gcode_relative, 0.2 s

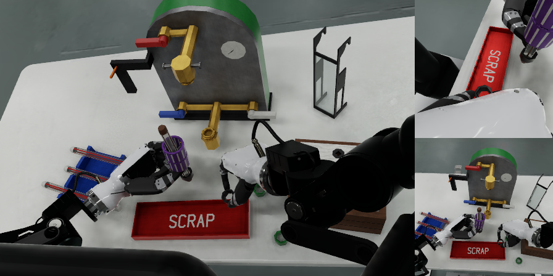R 296 -68 83, -29 62 -73, 93 35 -8, 24, tips -42 126 187, -45 171 205, -49 122 151, -69 128 142, -89 134 133. L 343 16 114, 6 -97 23, 100 6 -1, 14, tips 37 103 197, 40 153 209, 44 111 154, 66 116 149, 87 119 142. Camera 6 -209 714, 53 25 -81, 13 -97 -22

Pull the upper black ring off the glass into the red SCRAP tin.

T1 G91 G1 X-1.4 Y-0.6 Z-8.5 A-0.4 B-0.1 C0.2 S7.8
T2 G91 G1 X0.0 Y0.0 Z0.0 A0.0 B0.0 C0.0 S0.0
